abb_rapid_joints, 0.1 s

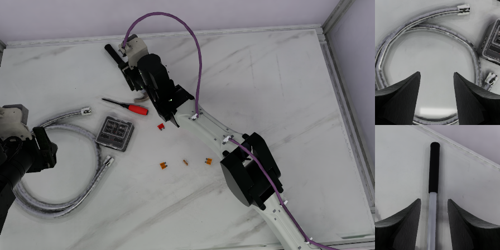R joints 35 153 128 9 1 0, 591 115 74, 78 55 -29, 58 -82 0, 40. L joints 5 72 48 -18 4 3, 344 328 129, 75 0 -66, 1 -100 1, 49. Camera 142 -10 763, 34 -4 -94, -8 -100 1
T_ROB_R: MoveAbsJ [35.2,153.1,127.9,8.5,0.7,-0.3], vmax, fine, tool0;
T_ROB_R: g_MoveTo 40.0;
T_ROB_L: MoveAbsJ [4.8,71.7,47.9,-17.8,3.7,2.8], vmax, fine, tool0;
T_ROB_L: g_MoveTo 48.8;

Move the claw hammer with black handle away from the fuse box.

T_ROB_R: MoveAbsJ [35.4,153.4,127.6,8.1,1.0,-0.2], vmax, fine, tool0;
T_ROB_L: g_MoveTo 49.7;
